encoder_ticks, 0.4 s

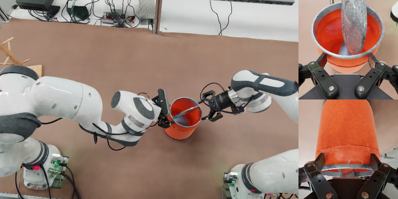R joints 24 -20 -3 -162 62 129 51, 280 -259 196, -18 68 -71, -97 -25 1, 84. L joints -71 19 -7 -114 -118 183 118, 242 -114 203, 18 -68 -71, -97 -25 0, 84. Camera -141 -20 1124, 45 2 -90, 10 -100 2
2325,1819,2012,205,2757,3520,2633,84,1245,2269,1969,748,709,4128,3394,84

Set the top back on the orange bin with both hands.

2329,1826,2013,203,2768,3528,2621,84,1200,2277,2026,750,640,4107,3456,84
